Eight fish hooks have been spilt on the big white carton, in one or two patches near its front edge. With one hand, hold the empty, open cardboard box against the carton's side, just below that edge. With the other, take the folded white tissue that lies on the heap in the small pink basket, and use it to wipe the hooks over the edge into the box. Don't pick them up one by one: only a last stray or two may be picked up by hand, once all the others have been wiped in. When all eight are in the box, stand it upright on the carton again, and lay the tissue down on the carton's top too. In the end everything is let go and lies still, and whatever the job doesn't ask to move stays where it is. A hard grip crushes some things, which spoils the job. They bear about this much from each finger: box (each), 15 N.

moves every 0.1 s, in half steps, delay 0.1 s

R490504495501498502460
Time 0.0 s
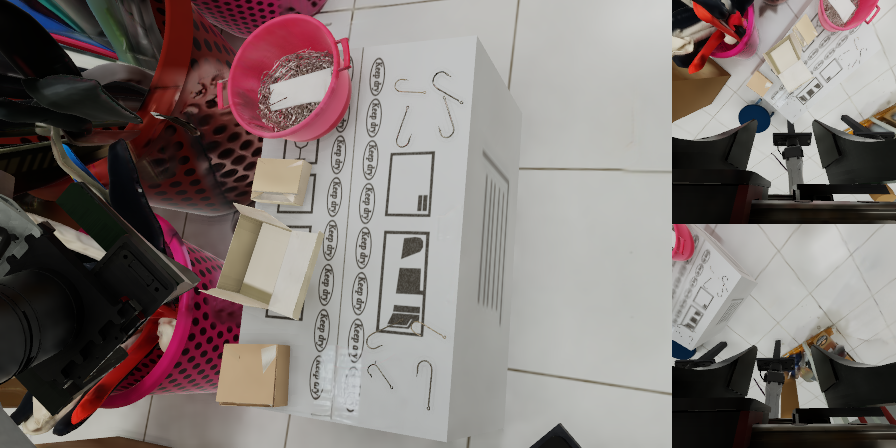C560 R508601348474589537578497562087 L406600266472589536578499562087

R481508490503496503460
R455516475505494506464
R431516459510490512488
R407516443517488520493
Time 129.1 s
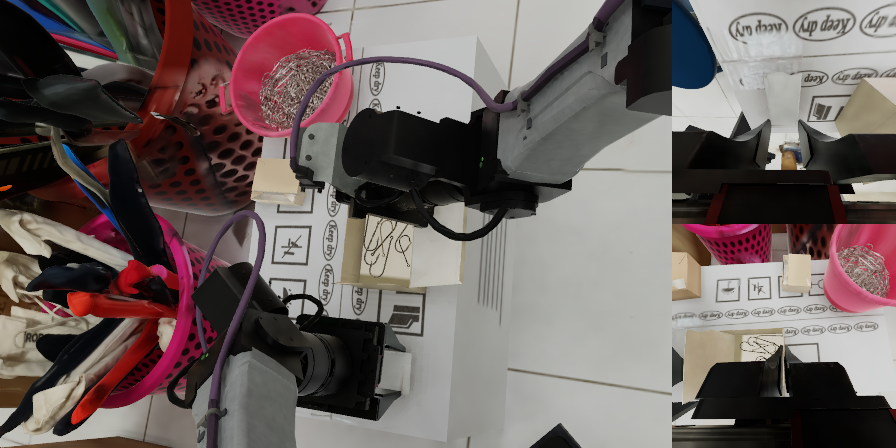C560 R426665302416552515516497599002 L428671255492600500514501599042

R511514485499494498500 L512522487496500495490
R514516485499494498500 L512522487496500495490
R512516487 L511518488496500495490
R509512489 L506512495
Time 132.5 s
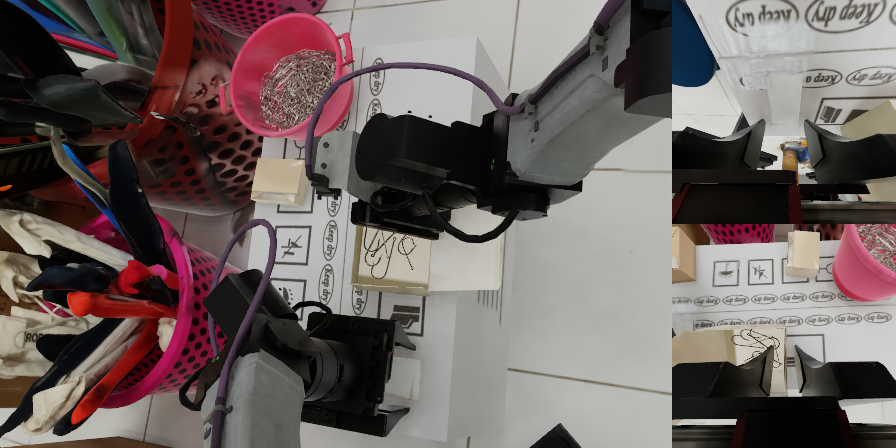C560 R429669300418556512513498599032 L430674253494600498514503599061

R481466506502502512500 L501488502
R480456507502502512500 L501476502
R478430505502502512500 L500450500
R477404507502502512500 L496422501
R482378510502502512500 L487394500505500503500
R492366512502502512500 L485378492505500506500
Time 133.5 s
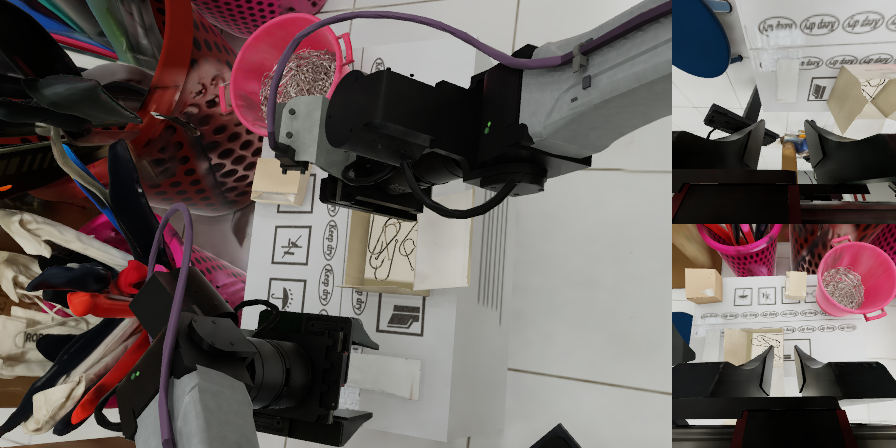C560 R431648301416552513513497599032 L427654252494600499513502599061

R524456513 L504464486
R518464508 L501468492
R513458510 L496468498504500505500
R509450511501500507500 L493468501505500506500
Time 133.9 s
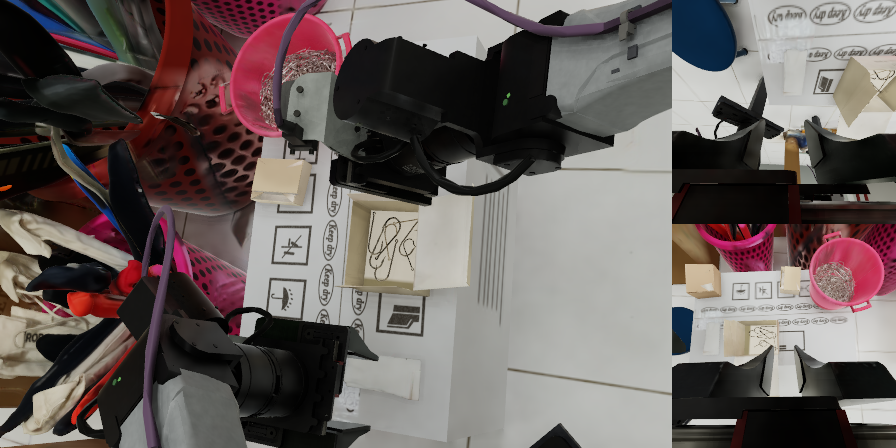C560 R436645303418555513513497599032 L428652250497600496514505599061

R508448512501500510500 L491470502506500508500
R505448512501500510500 L493474504506500508500
R505452512501500507500 L493476504506500508500
R503458510501500507500 L493476504506500508500
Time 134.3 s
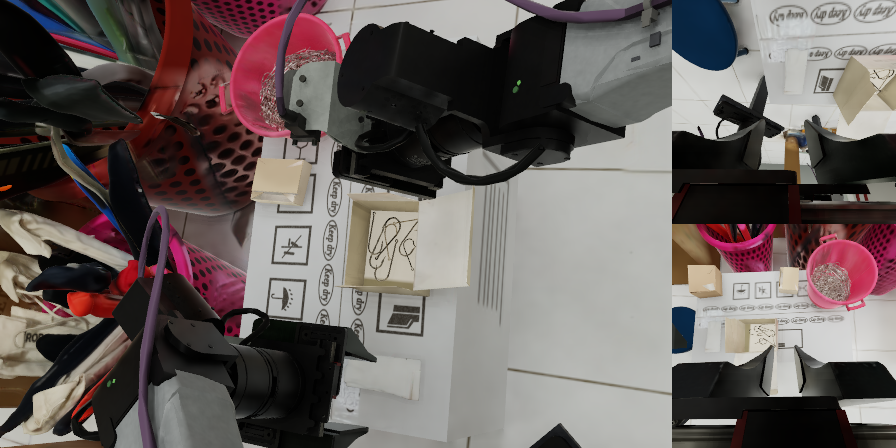C560 R438643304417555513514497599032 L428651249497600496514505599061

R501460507501500507500 L493476504506500508500
R497458508501500510500 L494480502505500506500
R495458507501500510500 L497488503
R494458508501500510500 L500496500
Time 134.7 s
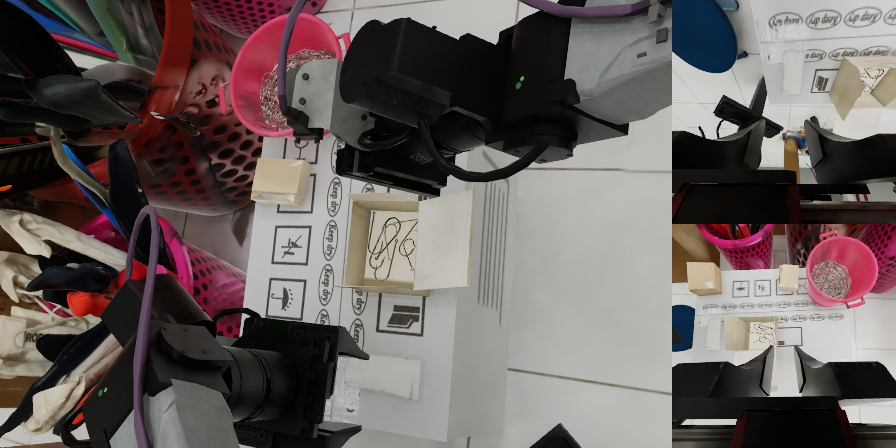C560 R439643304418556512513498599032 L427648250494600498514503599061

R494458508501500510500
R494460508502500509500
R493470504501500507500
R497488500
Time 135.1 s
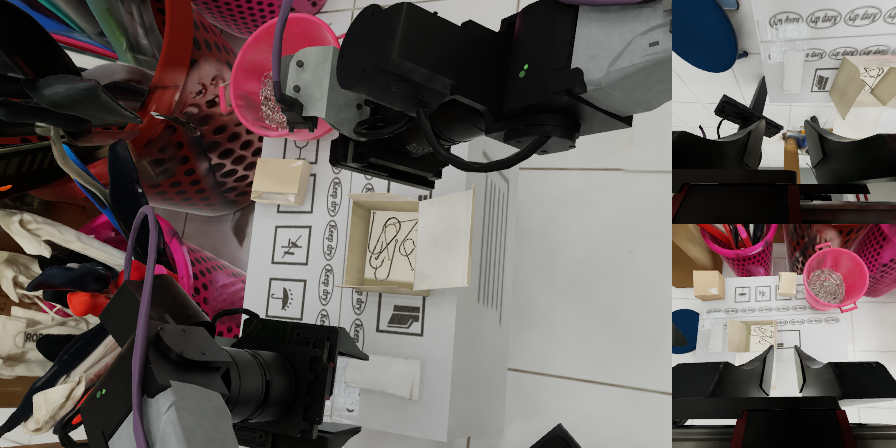C560 R438638305416553513514498599032 L427648250494600498514503599061

hold
R500506500
R500506500
R500504500
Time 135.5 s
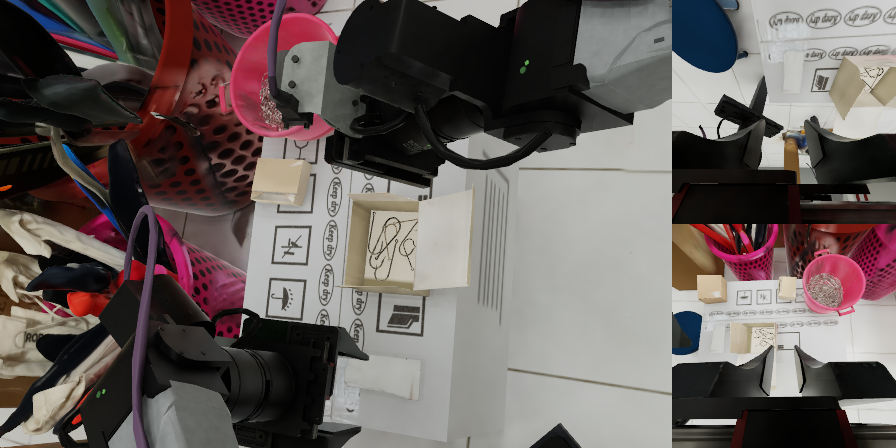C560 R438637305415552513513498599032 L427648250494600498514503599061

R500504500
R500504500
R500504500
R500504500
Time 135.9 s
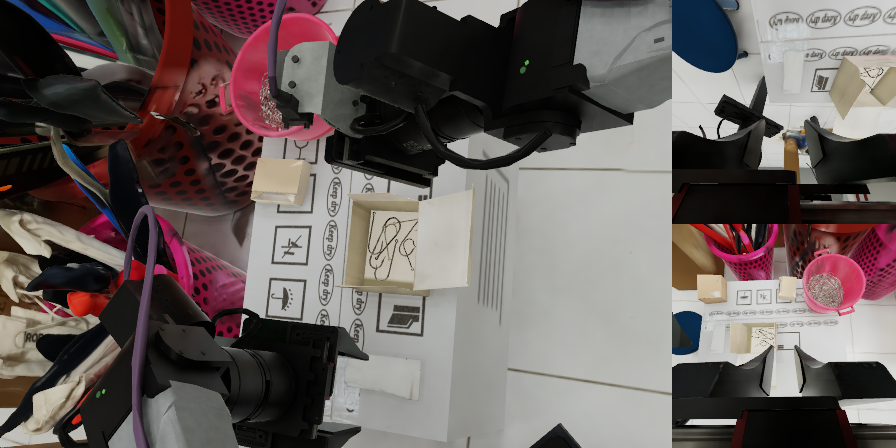C560 R438637305415552513513498599032 L427648250494600498514503599061

R500504500
R500504500
hold
R500504500
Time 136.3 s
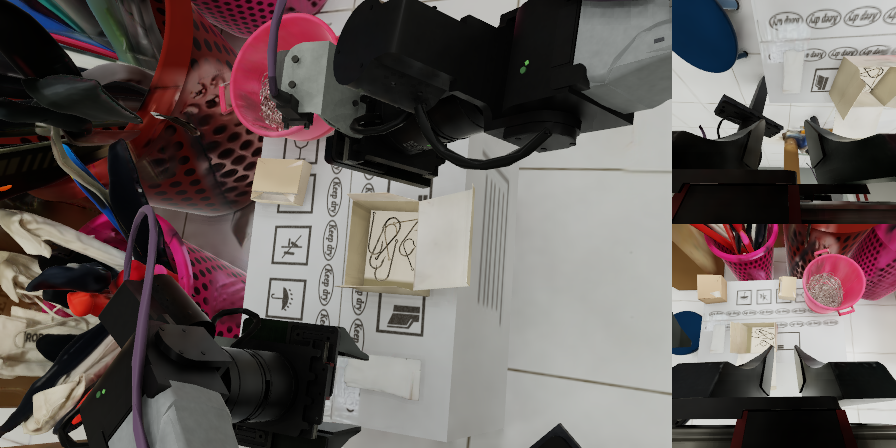C560 R438637305415552513513498599032 L427648250494600498514503599061

R500504500
hold
R501504502
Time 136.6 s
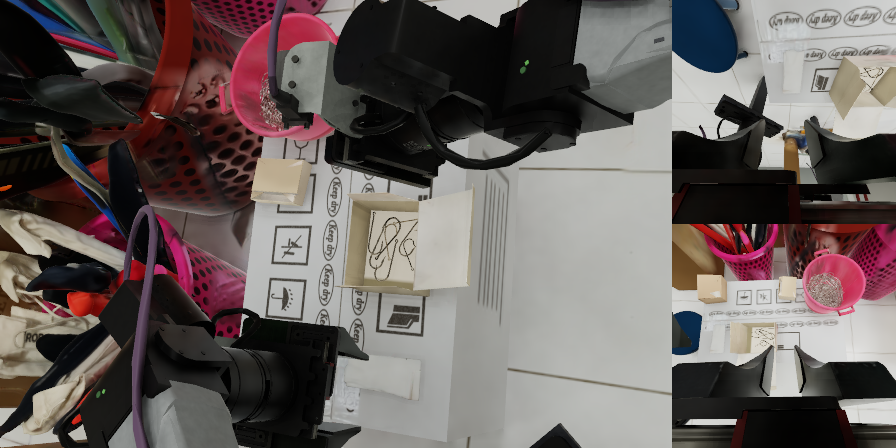C560 R438637305415552513513498599032 L427648250494600498514503599061

done
